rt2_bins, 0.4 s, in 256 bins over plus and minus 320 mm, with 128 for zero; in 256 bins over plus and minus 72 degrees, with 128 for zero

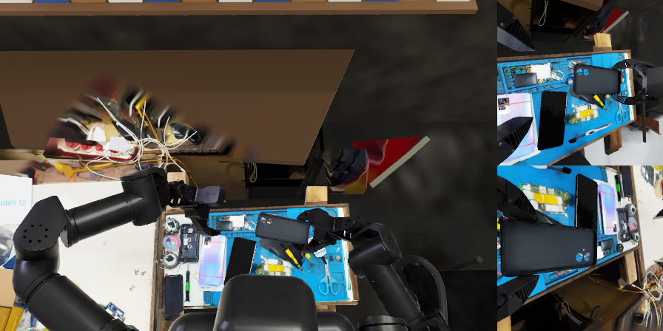R 356 -139 65, 13 66 -74, 98 -20 -1, 81. L 386 93 132, -9 -56 -82, -99 16 0, 94. Camera 51 28 1289, 41 -1 -91, -1 -100 1

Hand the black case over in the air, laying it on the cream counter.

0 130 152 128 128 128 131 103 128 128 128 128 128 128 0
